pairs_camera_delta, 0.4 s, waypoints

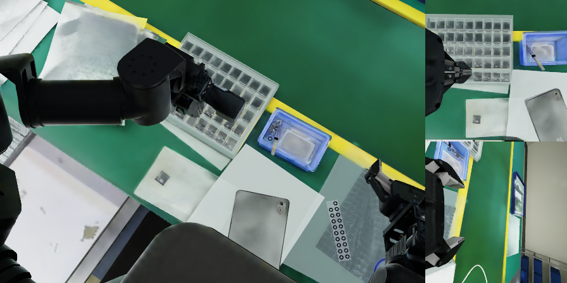R 388 59 757, 31 -59 75, 92 38 -8, 107. L -41 -74 867, 9 29 95, -54 82 -20, 2. Camera 899, 0 -23 -97

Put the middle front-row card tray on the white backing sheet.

L: position x=-37 y=+124 z=-28 rotation rx=+23.0 ry=+12.9 rz=-4.6 grip=-2
